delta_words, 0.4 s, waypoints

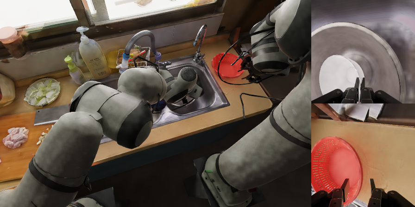R 461 717 557, -10 91 40, 44 40 -80, 41. L 159 900 524, 8 97 24, 25 22 -95, 4. Camera 978, 0 88 47, 100 0 0

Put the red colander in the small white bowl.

R left 2 down 40 away 20 cw 1 close 4 L down 14 away 2 tipaway 1 close 2
